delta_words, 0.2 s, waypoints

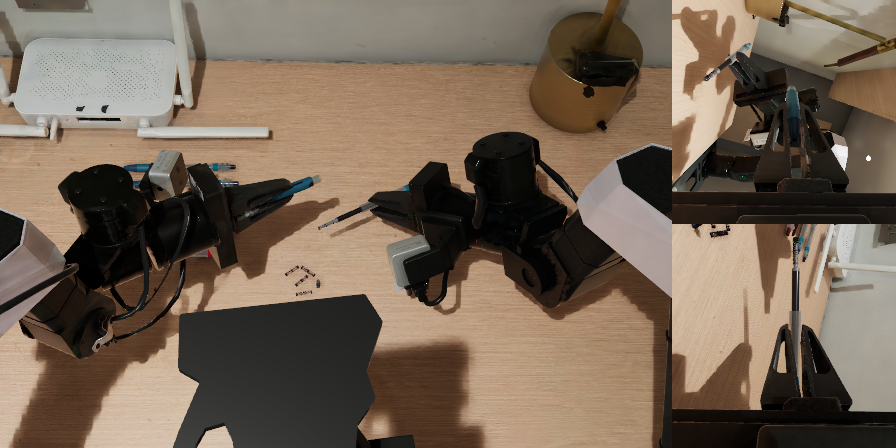R 71 764 402, -76 50 41, -27 -82 51, 8. L -38 685 374, 88 9 46, -6 -95 31, 10. Camera 851, 2 90 44, 100 -3 0

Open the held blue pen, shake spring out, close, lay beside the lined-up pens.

R left 15 down 15 near 17 tipaway 2 ccw 1 tipright 4 close 8 L left 8 up 1 near 3 tipaway 18 cw 1 tipleft 9 close 10
